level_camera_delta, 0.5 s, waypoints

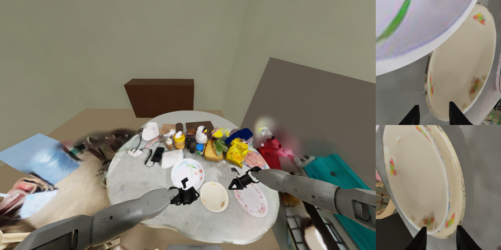R 300 813 278, -74 64 -20, 62 77 16, 25. L 59 800 227, 65 73 19, 71 -68 18, 25. Base. Camera 880, 0 64 77, 100 0 0

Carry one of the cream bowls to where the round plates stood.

R486510498500501501501 L514518492498502500501 B500500500
